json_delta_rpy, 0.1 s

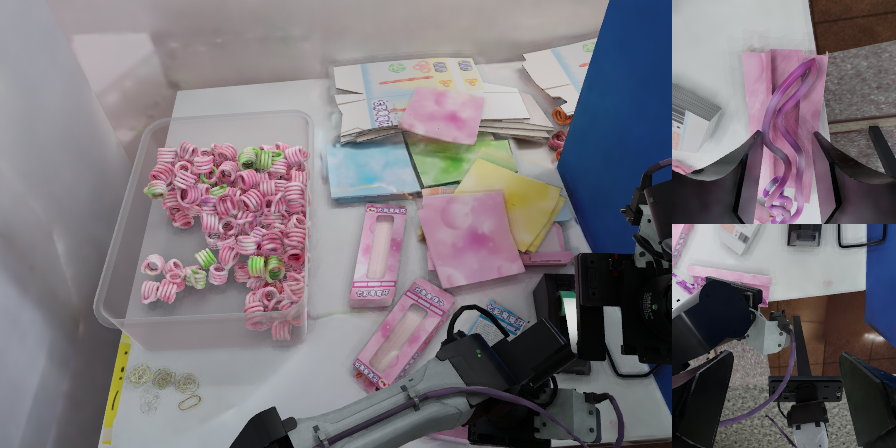R 274 -258 303, 47 0 -88, -2 -100 -1, 87. L 276 -159 50, 8 -38 -92, -98 14 -14, 40. Camera 6 -7 855, 61 9 -79, 5 -100 -7

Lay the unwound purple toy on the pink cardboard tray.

{"left": {"position": {"x": 0.1, "y": 0.2, "z": -0.5}, "rotation": {"roll": -0.2, "pitch": 0.2, "yaw": 0.0}, "grip": 0.38}}
